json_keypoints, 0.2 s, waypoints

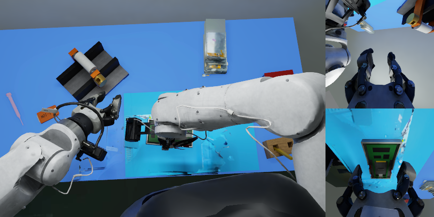R 359 -15 33, 1 6 -100, 97 -23 0, 103. L 433 118 245, 58 -55 -60, 60 79 -15, 37. Camera 191 26 1005, 25 -5 -97, -19 -98 0
{"right": {"points": [356.9, -22.8, 152.8, 298.9, -0.7, 33.1, 418.5, -29.5, 33.0]}, "left": {"points": [363.8, 183.8, 317.1, 450.3, 140.4, 240.5, 416.2, 95.2, 249.1]}}

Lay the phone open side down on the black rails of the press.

{"right": {"points": [358.7, -23.6, 145.6, 300.3, -0.7, 25.9, 420.6, -30.8, 25.8]}, "left": {"points": [363.8, 183.9, 317.0, 449.8, 139.7, 240.6, 416.7, 95.8, 249.0]}}
